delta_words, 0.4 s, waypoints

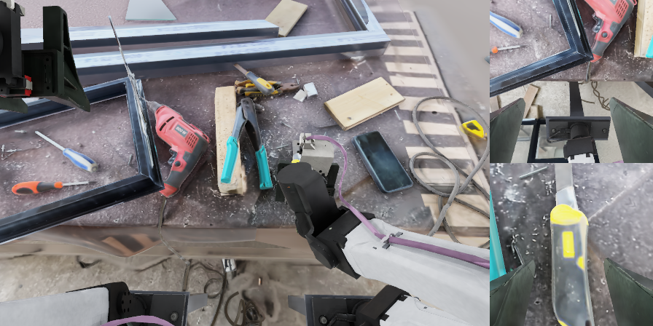R 126 540 227, 9 55 83, 100 -3 -9, 70. L -270 254 228, 2 89 46, 100 -2 0, 87. Camera 570, -1 89 46, 100 1 0

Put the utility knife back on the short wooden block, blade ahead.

R left 5 up 31 away 8 tipaway 5 tipleft 4 open 1 L right 0
